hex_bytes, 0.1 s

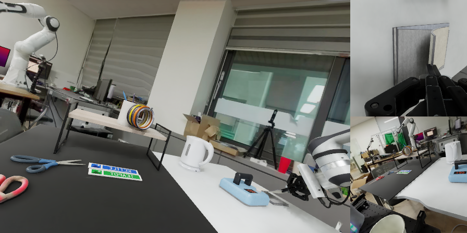R 628 188 852, -30 69 66, -29 -73 62, 2. Camera 264, 0 0 100, 95 -30 0

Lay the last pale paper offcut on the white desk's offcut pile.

7FF7EC80E800800800FFD
